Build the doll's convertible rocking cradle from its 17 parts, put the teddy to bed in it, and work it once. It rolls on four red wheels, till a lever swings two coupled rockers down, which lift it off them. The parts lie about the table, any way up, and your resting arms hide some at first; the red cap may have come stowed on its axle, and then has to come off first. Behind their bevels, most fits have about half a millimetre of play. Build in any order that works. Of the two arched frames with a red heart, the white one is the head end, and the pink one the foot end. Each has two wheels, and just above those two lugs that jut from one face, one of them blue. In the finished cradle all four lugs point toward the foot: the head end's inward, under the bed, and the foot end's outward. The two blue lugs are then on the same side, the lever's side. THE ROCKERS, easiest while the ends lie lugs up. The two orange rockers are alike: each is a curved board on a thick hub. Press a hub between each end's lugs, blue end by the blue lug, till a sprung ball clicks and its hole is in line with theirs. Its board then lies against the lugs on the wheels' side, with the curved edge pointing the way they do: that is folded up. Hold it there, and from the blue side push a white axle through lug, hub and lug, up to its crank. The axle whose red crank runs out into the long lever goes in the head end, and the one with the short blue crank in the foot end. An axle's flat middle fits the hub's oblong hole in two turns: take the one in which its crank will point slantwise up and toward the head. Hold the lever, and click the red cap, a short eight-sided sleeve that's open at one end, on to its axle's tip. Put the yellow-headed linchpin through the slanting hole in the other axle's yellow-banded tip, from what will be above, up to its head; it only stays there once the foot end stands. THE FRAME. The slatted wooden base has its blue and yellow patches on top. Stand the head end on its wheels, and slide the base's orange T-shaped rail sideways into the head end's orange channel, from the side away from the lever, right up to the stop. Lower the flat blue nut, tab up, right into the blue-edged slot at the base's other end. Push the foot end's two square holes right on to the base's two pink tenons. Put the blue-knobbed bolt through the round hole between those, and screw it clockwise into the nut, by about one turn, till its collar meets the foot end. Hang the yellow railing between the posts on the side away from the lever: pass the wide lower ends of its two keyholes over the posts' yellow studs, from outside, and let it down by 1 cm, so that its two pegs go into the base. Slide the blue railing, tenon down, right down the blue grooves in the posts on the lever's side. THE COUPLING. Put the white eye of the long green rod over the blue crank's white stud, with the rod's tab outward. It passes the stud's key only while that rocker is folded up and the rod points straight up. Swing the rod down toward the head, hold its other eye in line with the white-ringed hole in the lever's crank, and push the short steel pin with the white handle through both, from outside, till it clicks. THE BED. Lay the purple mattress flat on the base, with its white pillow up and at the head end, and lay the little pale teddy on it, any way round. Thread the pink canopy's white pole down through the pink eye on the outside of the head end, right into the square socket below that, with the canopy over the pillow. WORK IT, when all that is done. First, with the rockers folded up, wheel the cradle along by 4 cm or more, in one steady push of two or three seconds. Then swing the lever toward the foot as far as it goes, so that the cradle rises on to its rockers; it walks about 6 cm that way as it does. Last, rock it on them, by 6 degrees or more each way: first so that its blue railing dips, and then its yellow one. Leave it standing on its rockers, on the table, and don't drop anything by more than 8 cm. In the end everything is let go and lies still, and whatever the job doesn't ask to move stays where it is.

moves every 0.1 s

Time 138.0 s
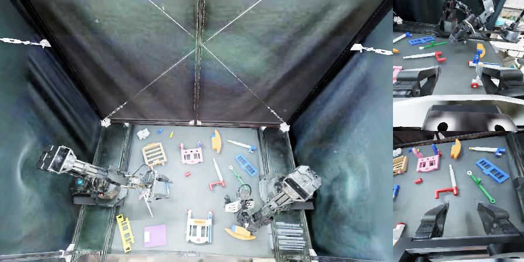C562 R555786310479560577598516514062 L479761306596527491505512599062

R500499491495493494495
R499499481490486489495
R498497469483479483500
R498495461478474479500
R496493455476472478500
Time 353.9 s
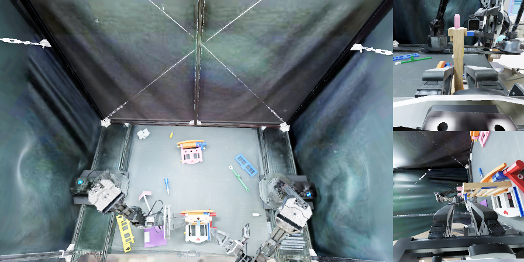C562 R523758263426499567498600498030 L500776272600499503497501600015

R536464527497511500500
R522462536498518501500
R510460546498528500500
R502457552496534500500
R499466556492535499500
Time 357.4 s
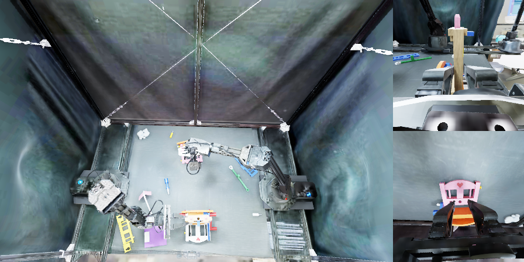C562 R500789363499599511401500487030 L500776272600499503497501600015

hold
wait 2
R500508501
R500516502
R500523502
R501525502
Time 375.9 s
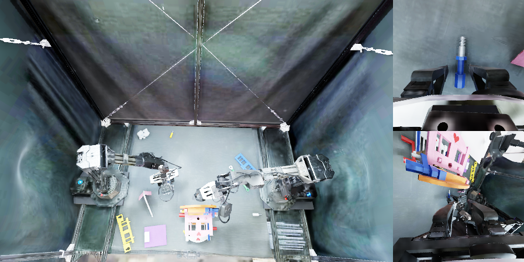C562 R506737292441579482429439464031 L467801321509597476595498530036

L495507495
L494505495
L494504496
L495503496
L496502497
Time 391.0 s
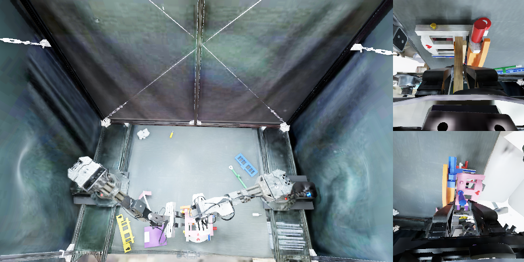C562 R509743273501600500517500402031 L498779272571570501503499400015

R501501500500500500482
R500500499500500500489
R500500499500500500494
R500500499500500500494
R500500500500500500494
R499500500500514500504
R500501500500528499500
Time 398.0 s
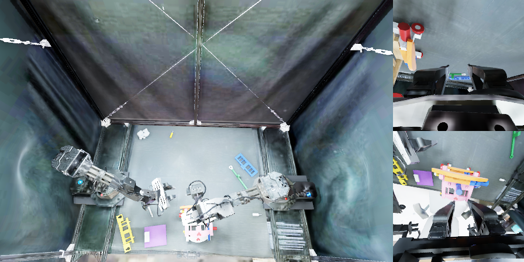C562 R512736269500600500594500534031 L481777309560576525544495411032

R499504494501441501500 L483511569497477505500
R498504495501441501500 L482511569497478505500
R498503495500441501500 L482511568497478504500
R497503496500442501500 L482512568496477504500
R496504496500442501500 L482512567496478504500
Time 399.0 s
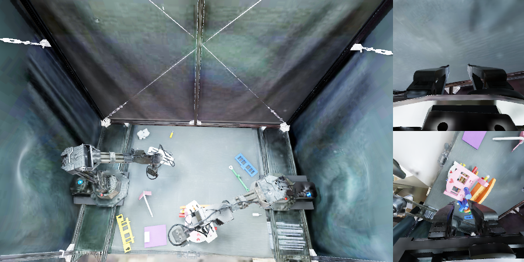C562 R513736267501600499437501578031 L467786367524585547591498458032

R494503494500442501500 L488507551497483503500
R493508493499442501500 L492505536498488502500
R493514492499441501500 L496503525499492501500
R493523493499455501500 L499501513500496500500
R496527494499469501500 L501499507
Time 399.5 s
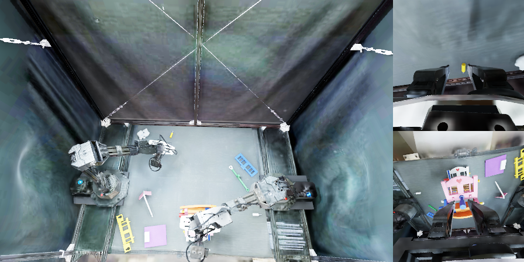C562 R511742266501600500400501506031 L464788379515587548596499471032

R498521495499484501500 L501499505
R499514496499493501500 L501499505
R500507497 L501498504
R500501497 L501498504
R500498498 L500499503
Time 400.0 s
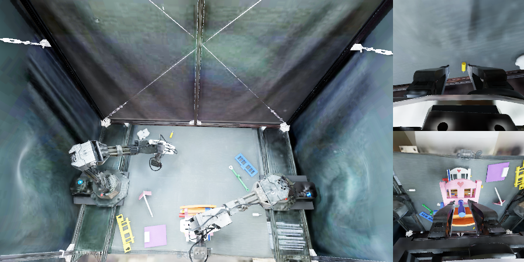C562 R510747265501600500400501497031 L464788379515586548596499472032

R500498498 L500500502
R500498498
R499497498
R500498498
R500498498
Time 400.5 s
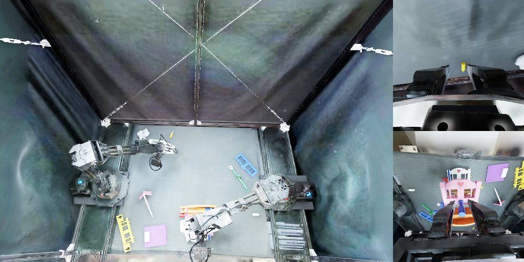C562 R510747265501600500400501496031 L464788380515586548596499472032

hold
hold
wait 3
R499508500 L500503511
R499516499 L500506522
R499523500 L500512535
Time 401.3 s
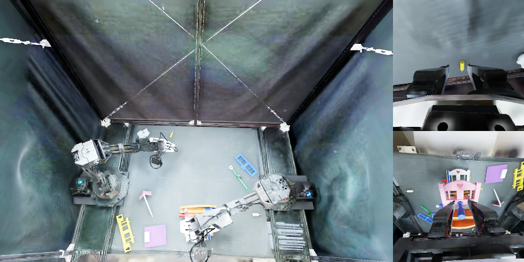C562 R510750264500600499400500496031 L464790384514587548596500472032

R500526500 L501515541
R501519501 L503517533
R502512501 L504518522
R502507501 L505514511
R502504501 L505509506
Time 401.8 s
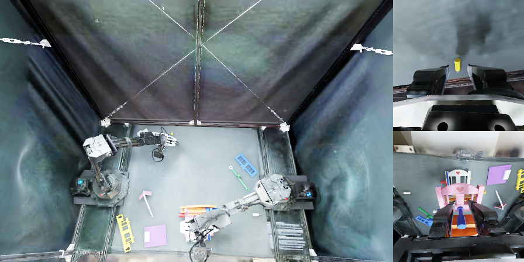C562 R510755264500600499400500496031 L465797396514587548596500472032

R502503501 L503504503
R502502501 L502501501
R501502501 L502499500
L502498500
L502498500
L502498500
hold
R500502500 L501501501
R500504500 L502503502
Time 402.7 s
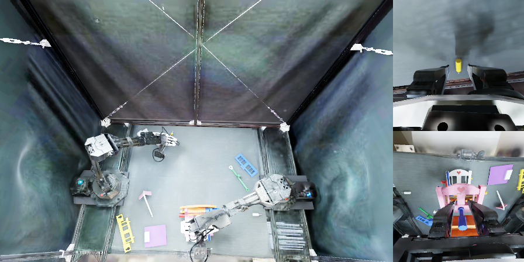C562 R510756265501600499400501496031 L465798396515587548596499472032

R500505500 L501504503
R500504500 L500505503
R499504500 L500504504
R500504500 L500504503
R499502500 L500503503
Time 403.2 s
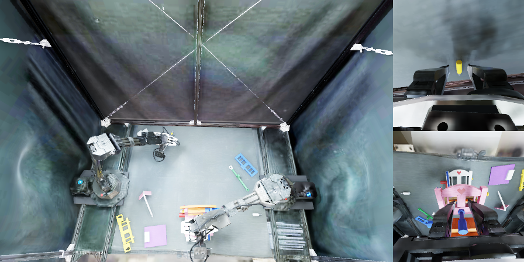C562 R510758265501600499400501496031 L466800397515587548596499472032

R499502500 L500503502
R500503500 L499504503
R500504500 L500504503
R500504500 L499505504
R499504500 L500504504
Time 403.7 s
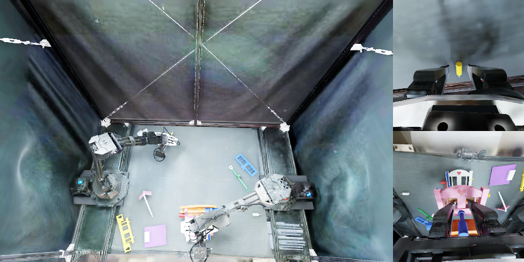C562 R510759265501600499400501496031 L466801398515587548596499472032

R499503500 L500504503
R500503500 L500503503
R500502500 L500503502
L500501502
hold
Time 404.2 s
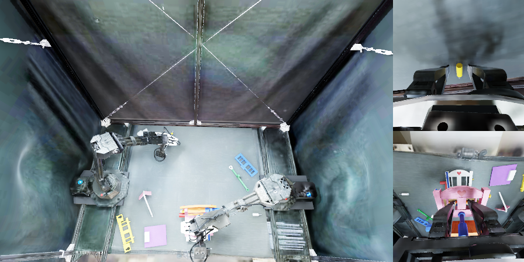C562 R510760265501600499400501496031 L466803399515587548596499472032

hold
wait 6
R500500500500500500469 L500500500500500500469
R500501500500500500468 L500500500500500500469
R500500500500500500479 L500500500500500500482
R500500500500500500479 L500500500500500500492
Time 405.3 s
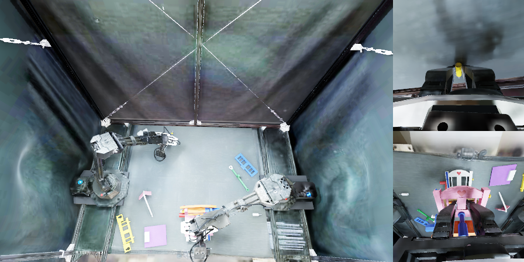C562 R510760265501600499400501496022 L466803399515587548596499472010

R500500500500500500479 L500500500500500500492
L500500500500500500492
R499497506496500500490 L500492500
R499495512492500500490 L500484500
R498492522486501499490 L500472500
R498489530483502499490 L501464500
R497487534481502499490 L501468500
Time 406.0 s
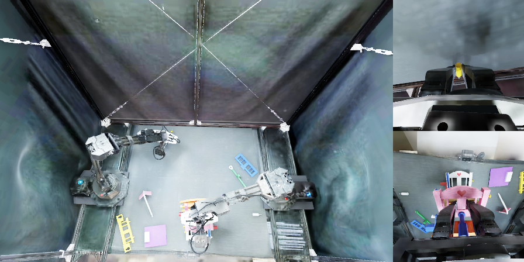C562 R510758271501599483400500494022 L466796399514587547596500472010

R498487533480502499490 L501474500
R498486529480503499490 L502485500
R498486527481504499490 L502490500
R492489525483515501490 L502493500
R487492522485525501490 L502494500
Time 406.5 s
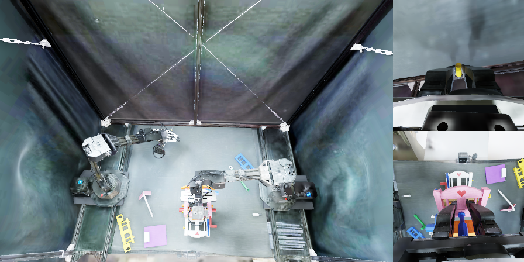C562 R508755283499591458400501504022 L466792399514587547596499473010

R492499527478520503490 L502494500
R499506535471510505490 L502494500
R503511543468505505490 L502495500
R503515547469505504490 L501497499
R504518543470504503490 L501498500
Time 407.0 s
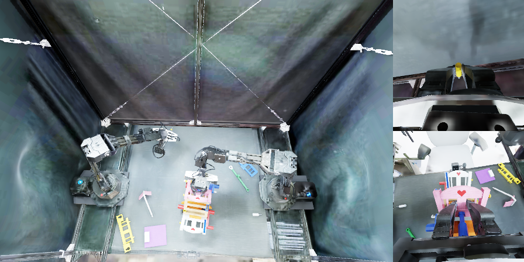C562 R509758299488567427401498515022 L466790399515587548596499472010

R503523539470503503490
R503525535471502502490
R503526533472502502490
R503526530474502502490
R503525527475502502490
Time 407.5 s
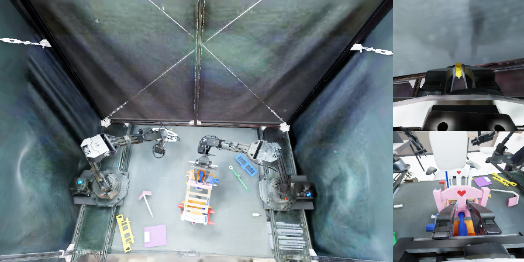C562 R511768312485534407401499516022 L466790399515586548596499472010

R503525524476502502490
R502525523477501502490
R501520519481501503490
R501516516484501502490
R500512513487501502490
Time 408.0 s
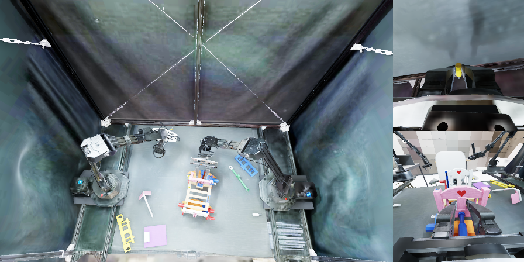C562 R513778319484509402401500516022 L466790399515586548596499472010

R500510511489501501490
R499506509492501501490
R499504508494501501490
R499502507496501501490
R499500507496502500490
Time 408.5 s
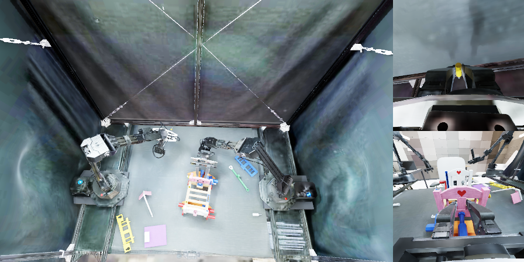C562 R513780320484502401401500516022 L466790399515586548596499472010

R500500506497502500490
R500500506497502500490
R499500506
R499500505
R500500504
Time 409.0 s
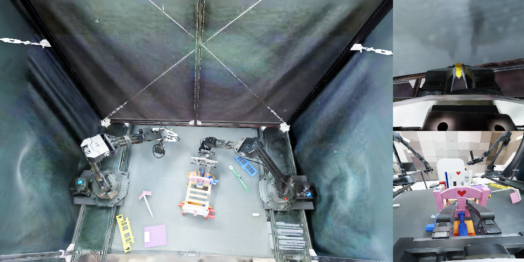C562 R513780321483500401401500517022 L466790399515586548596499472010

R500500503
R499501502
hold
hold
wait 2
R500500500501500500514 L507505486494495493492
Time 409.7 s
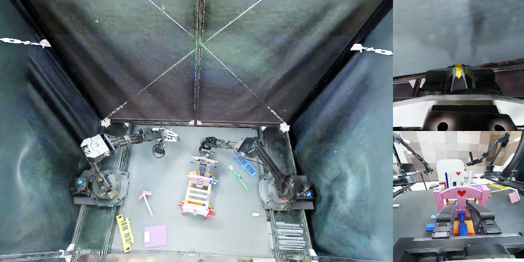C562 R512780321482499402402500518022 L467790399515587547596498473010

R500500500501500500511 L515509472489490486492
R502500513500500500508 L523513452481482478492
R505500525 L528513440476476472492
R508502530 L530509433473472470492
R508502529 L530505432472471469492
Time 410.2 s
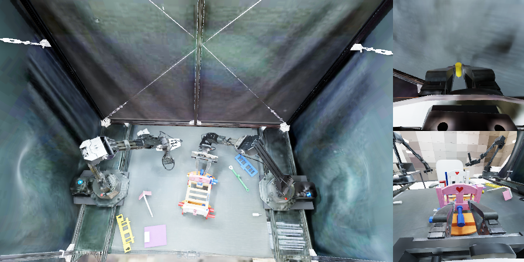C562 R513779330481498402402499519031 L478795377535589528591460511010

R506502516 L526501431481483473492
R504502505 L522498431491495476492
R502502499 L514493430497504477492
R502502497 L509490430499506477492
R502502497 L510487433494501474492
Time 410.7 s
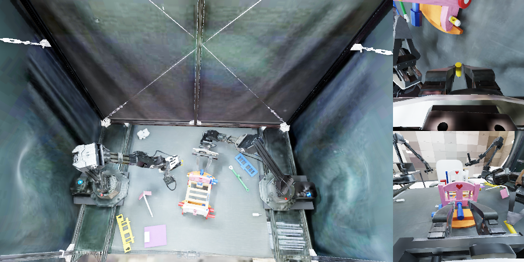C562 R514779333481498402402499519031 L488792347565573520570432522010

R502502497 L514485435490498472492
R502501497 L517483442481489471492
R501501497 L517483449473482470492
R500501498 L510487461469479472492
R500500498 L504490471468479474492
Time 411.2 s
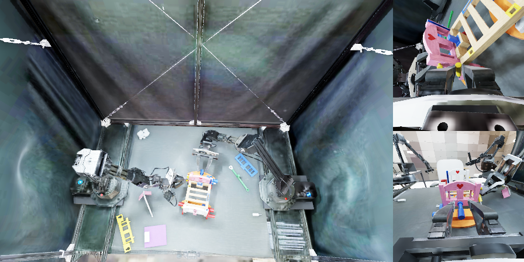C562 R514780333482499402402500518031 L496782323589543516527423558010

L500501491479485484492
L498511506490492493492
L497514512497497498492
L496513512
L496510508
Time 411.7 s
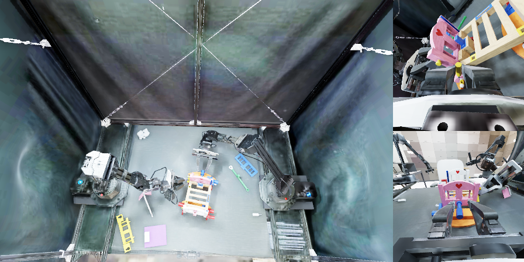C562 R514780333482499402402500518031 L497784323592535519512429570010

L495508505
L495507504
L495506504
L494506504
L494505504
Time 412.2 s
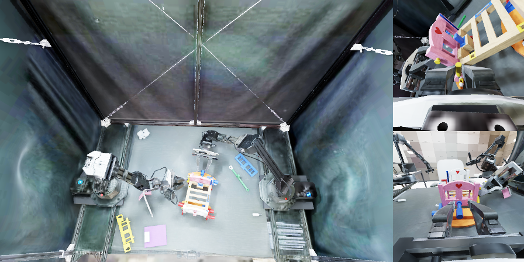C562 R514780333482499402402500518031 L497785323592535519512429570010

L496504503
L497503502
L499502501
hold
hold
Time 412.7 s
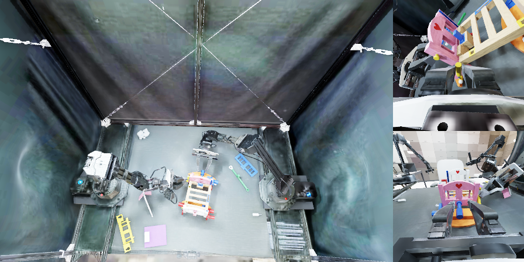C562 R514780333482499402402500518031 L496786324591536520512430570010

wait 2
R497500498508498497500
R494499496515497495500
R487495497525496494500
R482491500532496495500
R477492511536499499500
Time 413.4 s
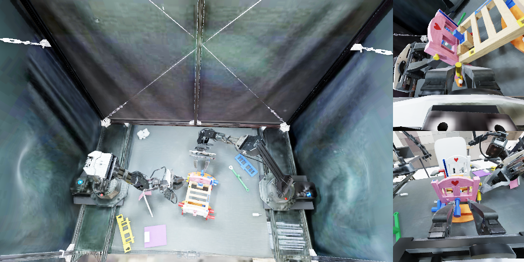C562 R511782332488528405401507514031 L496786324591536520512430570010

R473496521538502503500
R471497529538504505500
R470497531538505505500
R470495532538504505500
R469495531538504506500
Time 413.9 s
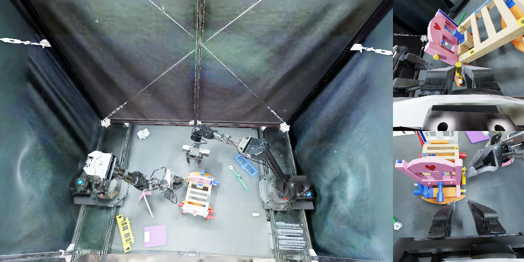C562 R501787343484574434402497520031 L496786324591536520512430570010

R469494531538504506500
R469493532538504506500
R472491529534503506500
R474489526529503506500
R480486520521502506500
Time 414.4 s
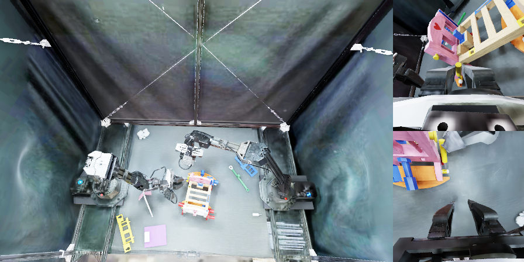C562 R491791354481595476403485519031 L496786324591536520512430570010

R484484515515501506500
R489484510509501505500
R492483506505501505500
R493482504503500504500
R493482503502500504500
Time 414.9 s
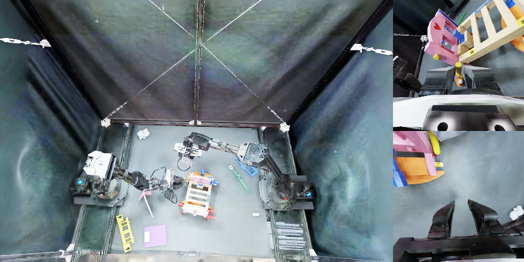C562 R490791357480597485403483519031 L496786324591536520512430570010

R493484502502500504500
R493484502502500504500
R495487501502500503500
R497491501
R498495500
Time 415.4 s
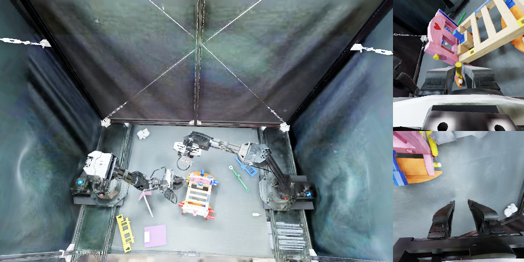C562 R488787357477596486404480518031 L496786324591536520512430570010

hold
hold
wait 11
L502501500499498498492
L504503499497496496492
L504502499497497497492
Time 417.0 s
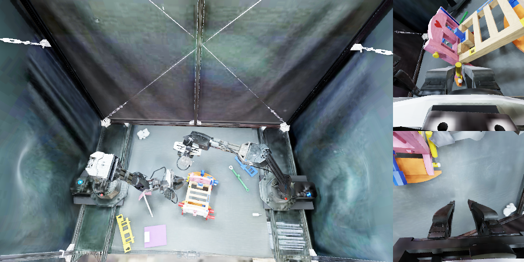C562 R488787357477596487404479518031 L496786324591534522509431572010

L503500498
hold
hold
L502499500
L502499500
hold
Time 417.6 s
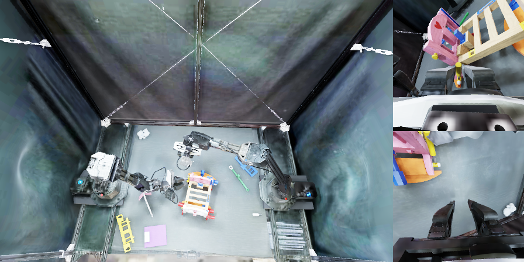C562 R488787357477596487404479518031 L497786324592534522508431572010

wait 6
L500502502
L501504503
L501505505
L501504507
L501502506
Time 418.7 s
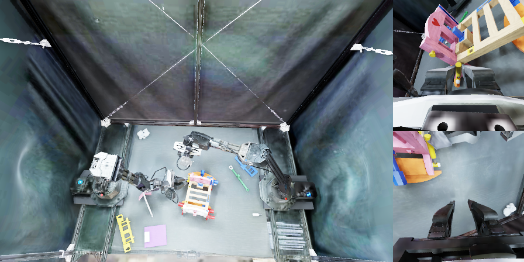C562 R488787357477596487404479518031 L497788325592534521508432572010

L501500504
L500500502
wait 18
L501502502
L501504504
L501506506
